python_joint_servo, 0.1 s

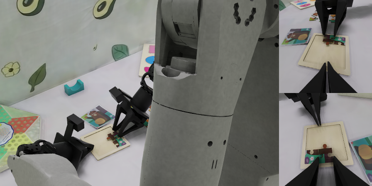R joints 8 -7 26 100 32 -28 63, 384 103 19, 8 73 -68, 98 -18 -8, 28. L joints -16 25 1 -94 -3 -8 77, 382 206 17, 12 -89 -45, -99 -12 -1, 3. Camera -329 611 823, 61 -51 -61, -64 -77 0
right.servo_j([0.133, -0.126, 0.460, 1.744, 0.554, -0.482, 1.093])
right.gripper.move(0.028)
left.servo_j([-0.277, 0.433, 0.013, -1.634, -0.044, -0.147, 1.349])
left.gripper.move(0.003)

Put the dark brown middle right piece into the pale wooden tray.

right.servo_j([0.134, -0.125, 0.460, 1.745, 0.555, -0.484, 1.093])
right.gripper.move(0.026)
left.gripper.move(0.004)
